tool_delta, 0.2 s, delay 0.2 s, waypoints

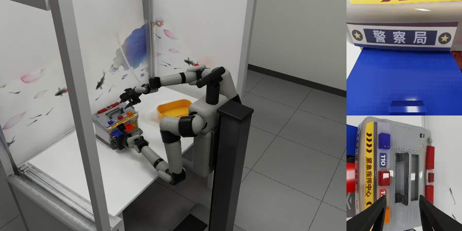R -288 1033 1621, -67 74 5, -60 -58 55, 40. L -336 1219 1534, -69 33 65, 69 1 72, 40. Base. Camera 1264, 0 56 83, 100 0 0

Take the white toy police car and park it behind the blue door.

R501500499500500499502 L501501501500500498485
